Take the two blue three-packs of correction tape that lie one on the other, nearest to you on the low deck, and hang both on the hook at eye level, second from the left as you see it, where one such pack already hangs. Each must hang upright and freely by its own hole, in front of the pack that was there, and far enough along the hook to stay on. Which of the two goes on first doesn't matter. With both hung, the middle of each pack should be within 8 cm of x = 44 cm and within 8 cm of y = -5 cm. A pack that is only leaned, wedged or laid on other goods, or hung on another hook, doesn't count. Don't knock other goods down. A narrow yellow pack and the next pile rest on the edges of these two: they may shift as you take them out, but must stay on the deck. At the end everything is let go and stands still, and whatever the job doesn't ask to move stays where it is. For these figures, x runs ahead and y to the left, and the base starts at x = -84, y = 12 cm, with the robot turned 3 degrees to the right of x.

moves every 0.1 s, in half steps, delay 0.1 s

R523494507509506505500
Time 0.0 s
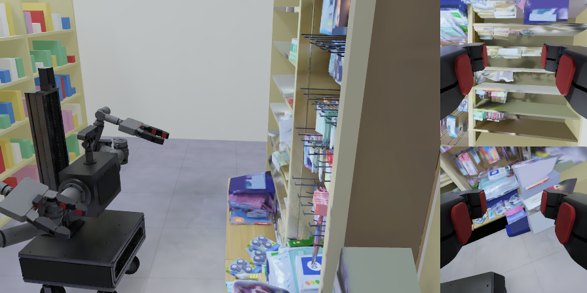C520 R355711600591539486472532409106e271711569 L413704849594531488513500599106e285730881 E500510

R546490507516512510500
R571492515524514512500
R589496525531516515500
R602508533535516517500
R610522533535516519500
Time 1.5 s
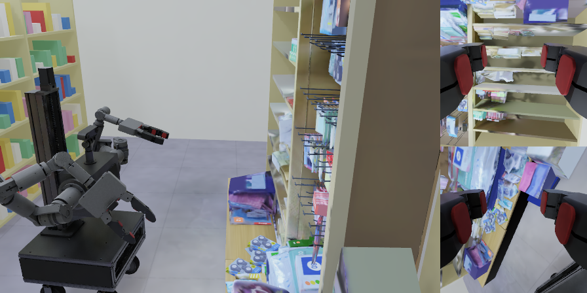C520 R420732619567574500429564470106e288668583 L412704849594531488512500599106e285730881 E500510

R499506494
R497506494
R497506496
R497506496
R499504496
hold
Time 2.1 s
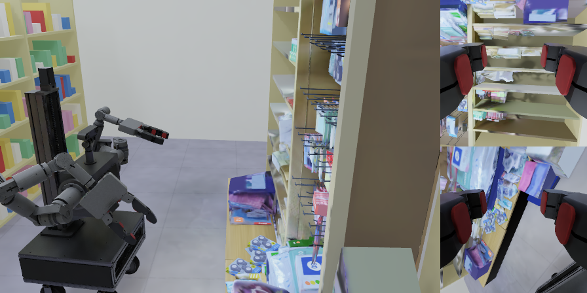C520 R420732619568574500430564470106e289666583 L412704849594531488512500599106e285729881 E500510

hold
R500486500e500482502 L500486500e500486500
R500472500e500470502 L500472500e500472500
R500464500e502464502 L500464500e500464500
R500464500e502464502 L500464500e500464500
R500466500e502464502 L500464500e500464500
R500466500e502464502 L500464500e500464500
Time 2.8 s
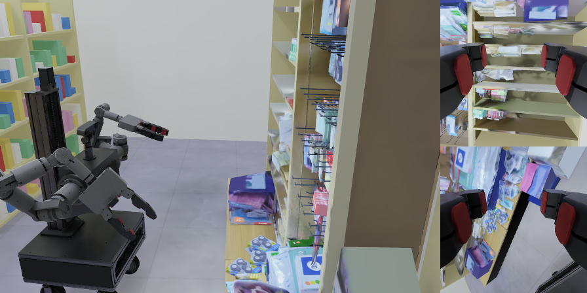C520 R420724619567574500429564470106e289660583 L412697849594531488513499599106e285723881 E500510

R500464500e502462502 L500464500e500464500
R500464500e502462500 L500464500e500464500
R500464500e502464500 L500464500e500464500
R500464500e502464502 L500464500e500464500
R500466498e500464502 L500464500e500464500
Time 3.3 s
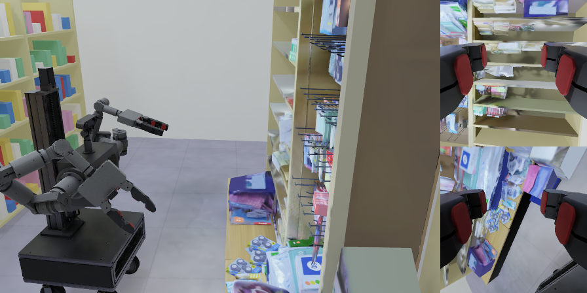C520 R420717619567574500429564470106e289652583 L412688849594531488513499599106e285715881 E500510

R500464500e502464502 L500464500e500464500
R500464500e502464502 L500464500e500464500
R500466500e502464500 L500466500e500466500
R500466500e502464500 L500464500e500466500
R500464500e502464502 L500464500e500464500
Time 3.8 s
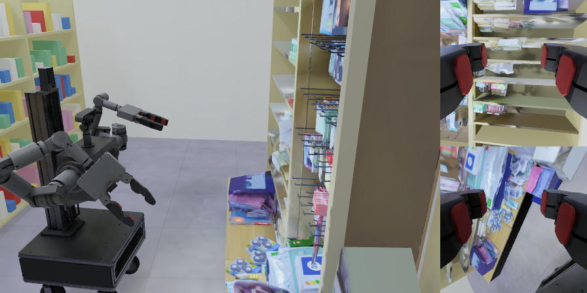C520 R420707619567574500429564470106e289642583 L412679849594531488513499599106e285705881 E500510

R500464500e502464502 L500464500e500464500
R500464500e502464502 L500464500e500464500
R500464500e502464502 L500466500e500464500
R500464500e502464500 L500464500e500466500
R500464500e502462500 L500464500e500464500
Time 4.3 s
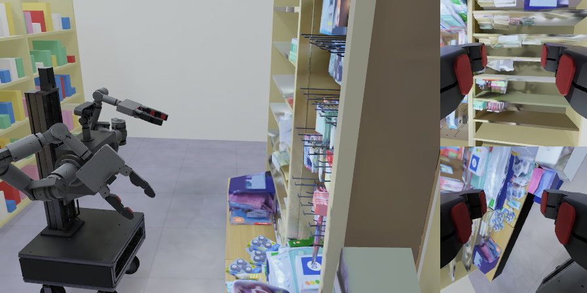C520 R420698619568574500430564470106e289634583 L412670849594531488513499599106e285696881 E500510

R500466500e500462502 L500464500e500464500
R500466500e500464502 L500464500e500464500
R500468500e502470500 L500470500e500470500
R498482500e502484500 L500484500e500484500
R500496498e502490498 Le500496500
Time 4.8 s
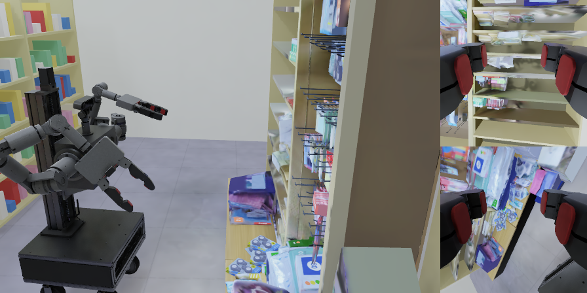C520 R420690619568573500430565471106e289627583 L412663849595531488512499599106e285689881 E500510

R500500500e502492498 Le500498500
R500498500e502494500 Le500496500
Re502500502 Le500498500
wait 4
B503503506
B507507511
B511510516
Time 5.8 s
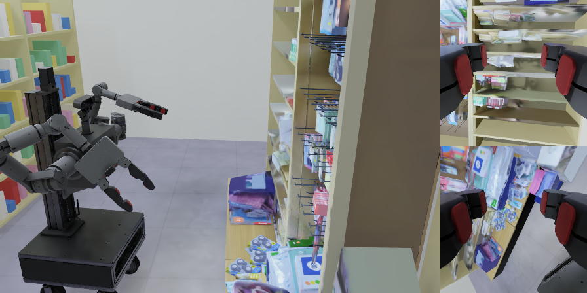C520 R420691619567574500429564470106e290626583 L412662849595530488512499599106e284689882 E500510

B514513519
B515514521
B515514522
B515514522
B515514523
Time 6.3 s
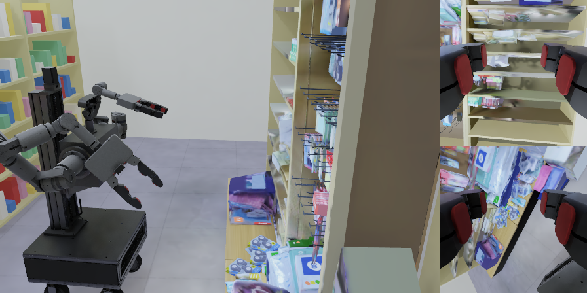C520 R430691627567574503431564467106e300626586 L412662857595530493508499600106e283689883 E500510

B515514523
B515514523
B515514523
B515514522
B515514522
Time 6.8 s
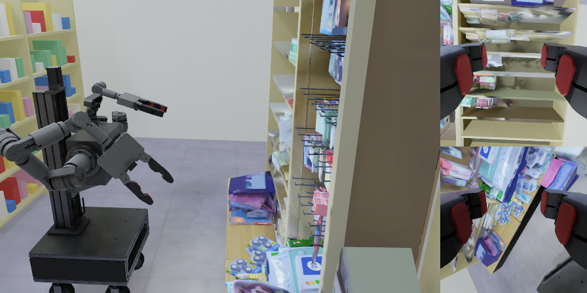C520 R439691636567574506432564464106e312626589 L411662865595530497503499600106e281689885 E500510

B515514522
B515514523
B515514523
B516514523
B516514523
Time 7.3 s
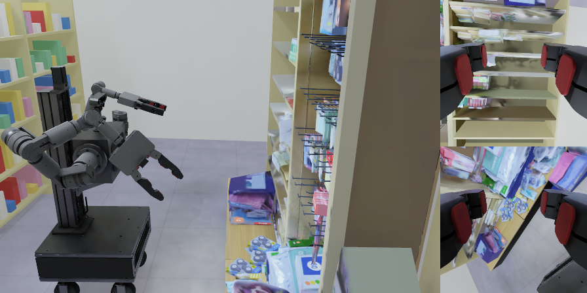C520 R450691647567574509434564460106e325626593 L409662874595530502498499600106e278689887 E500510

B516514523
B515514522
B515514522
B515514522
B515514522
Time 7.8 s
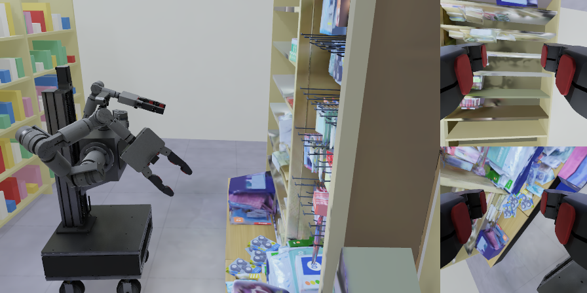C520 R459691658566574513436564457106e337626597 L407662882595530507493499600106e276689889 E500510

B516514523
B516514523
B516513523
B515513523
B515513523
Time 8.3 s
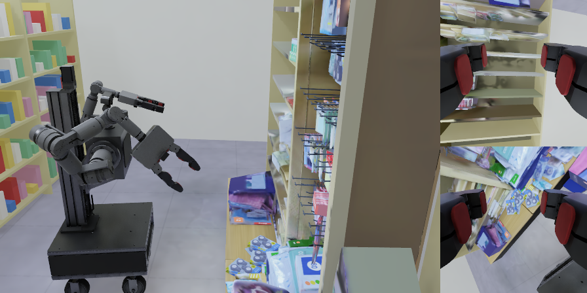C520 R468691669565574516439564454106e349626603 L405662891595530512488499599106e273689891 E500510

B515514523
B515514522
B516514522
B516514522
B516514522
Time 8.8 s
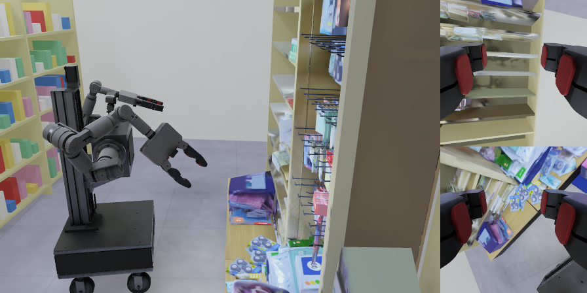C520 R475691679565574519441564451106e360626608 L402662898594530516484499599106e271689892 E500510

B515514523
B515514523
B515513523
B515513523
B516513522
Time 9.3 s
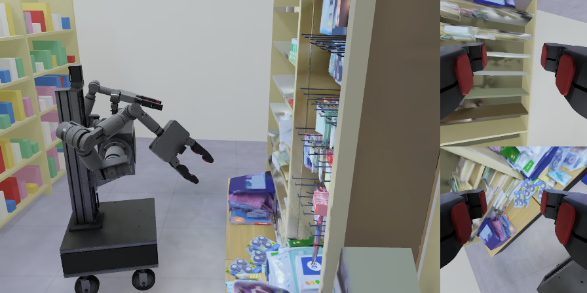C520 R483691693563574522444564448106e372626615 L399662907593530521478499598106e268689894 E500510

B516514522
B516514522
B516514522
B516514523
B515513523
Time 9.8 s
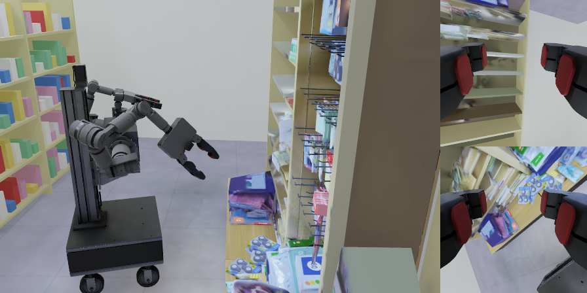C520 R491691705562574525446564445106e383626621 L395662914592530525474499596106e265689895 E500510

B515513523
B515513523
B515513523
B516514522
B516514522
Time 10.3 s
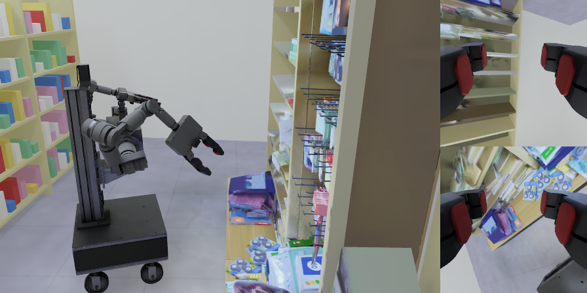C520 R497691717561574529449564443106e394626629 L391662922590530530469499595106e262689896 E500510

B516514523
B516514523
B516513523
B516513523
B516513522
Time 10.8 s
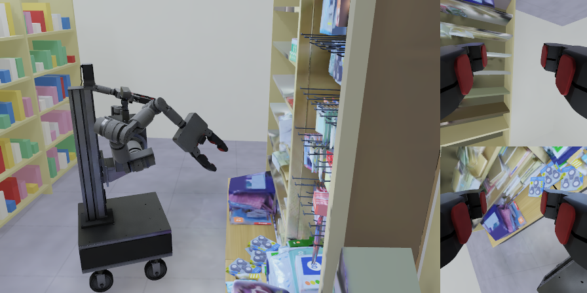C520 R503691730559574532452564440106e404626637 L387662929589530535464499593106e259689897 E500510

B515513522
B515513522
B515513523
B516513523
B516513523
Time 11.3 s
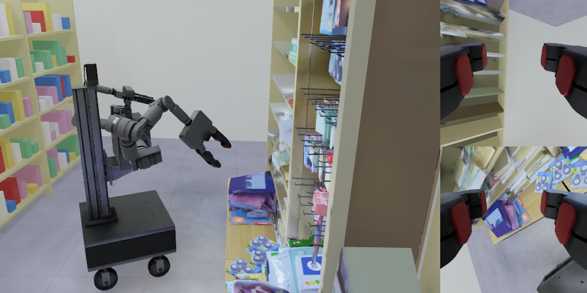C520 R508691743558574534455564438106e414626645 L382662936587530539459499591106e257689898 E500510

B512510517
B509507511
B505504507
hold
hold
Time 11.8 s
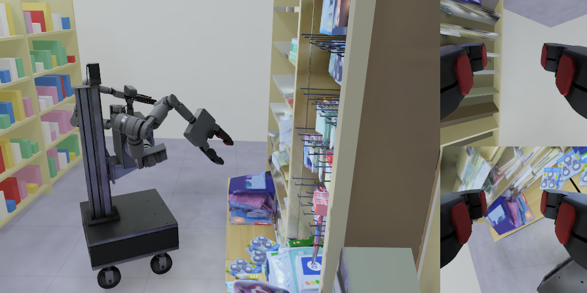C520 R510691751557574536457564436106e420626650 L379662941586530541457499590106e255689898 E500510

hold
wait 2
R522508514509502504500
R547516528518504508500
R568532535525508513500
R579544538530510516500
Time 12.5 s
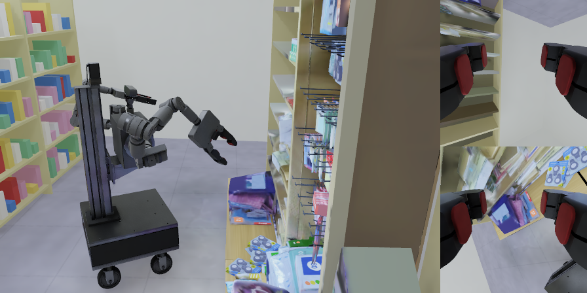C520 R519694757554572543452569446106e427629649 L379662941586530542457499590106e254689898 E500510

R581564534533510519500
R581584530534512522500
R573596522536514523500
R563604515534514522500
R549610504531516523500e543548487
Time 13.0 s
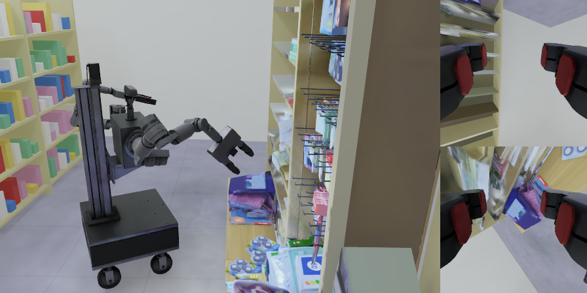C520 R540716764546566560434570474106e442639646 L379662941586530542456499590106e254689898 E500510

R538614498529518522500
R528620486527520523500
R518622480527522523500
R510620467525524522500
R506618459526526521500
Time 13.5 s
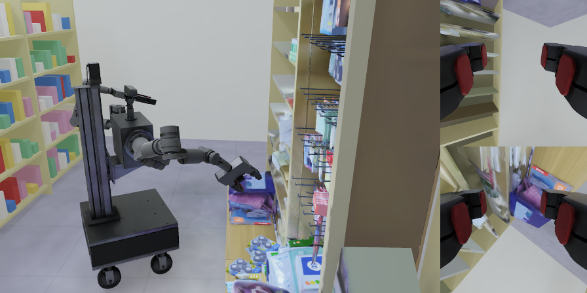C520 R548747760545559567418557505106e451653642 L379662941586530542456499590106e254689898 E500510

R502610448524528520500
R501602441520530518500
R495596434517532516500e504526495
R493588429515532516500
R495576423513532515500
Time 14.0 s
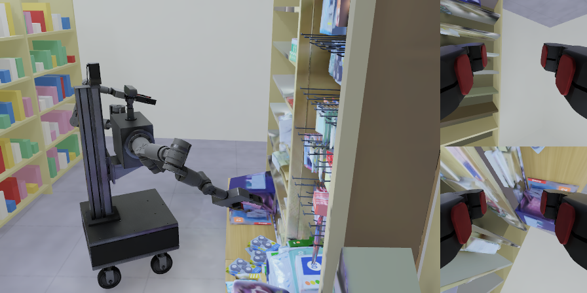C520 R549772746554554565416541535106e453664639 L379662941586530542456499590106e254689898 E500510

R494576416513534515500
R494572412511536514500
R490570407509538513500
R487566408509538513500
R486564410508540510500
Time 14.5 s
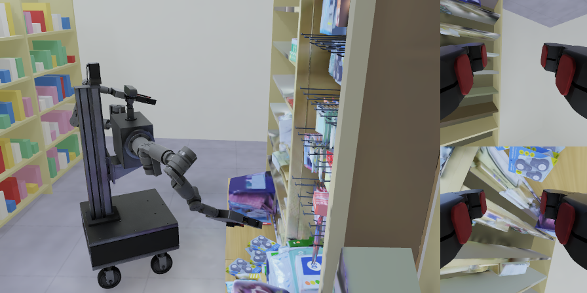C520 R547791723566555551429526565106e454670639 L379662941586530542456499590106e254689898 E500510

R478566418509540513500
R475564420509540513500
R462564434511538514500
R457564445511538514500
R453558463511532514500
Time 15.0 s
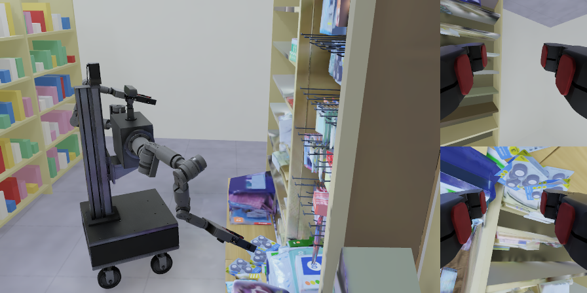C520 R539810701575560528458509590106e464679645 L379662941586530542456499590106e254689898 E500510

R453550477510526511500
R463538485507520508500
R471528491506514507500
R485514495505508504500
R496504498
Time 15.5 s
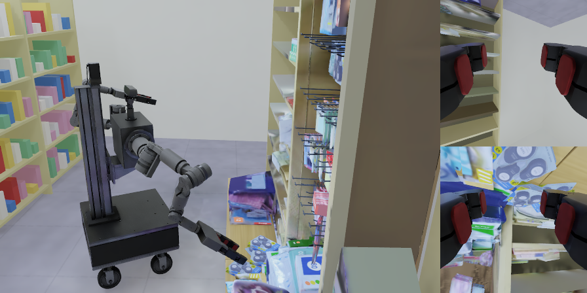C520 R531819697574564521473500596106e468687650 L379662941586530542456499590106e254689898 E500510

hold
hold
hold
R524502500500504500460
R551506499500510500460
R576518497500514500466
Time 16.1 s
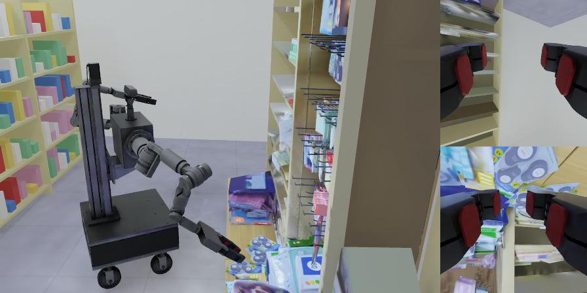C520 R535820696575564518477500597069e470689652 L379662941586530542457499590106e254689898 E500510

R596526495501514498460
R583540496500510500490
R564552500
R538552499500502500508
R515550500500500500514
